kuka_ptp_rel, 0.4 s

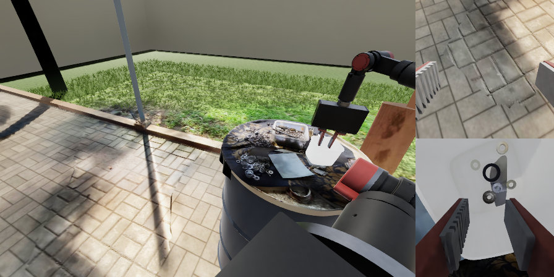R joints 97 29 -101 -72 119 95 43, 240 -740 87, 1 0 -100, -90 -44 -1, 27. L joints -89 -97 87 -56 36 7 -27, 548 406 -423, 74 3 -67, 1 -100 -3, 70. Torso joints 506. Base. Head -40 33. Camera 91 -31 483, 64 -53 -56, -63 -77 1

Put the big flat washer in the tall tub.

R: PTP_REL {A1 -1.40, A2 2.70, A3 2.71, A4 1.16, A5 2.24, A6 2.17, A7 0.35}
R: GRIP(25.5)
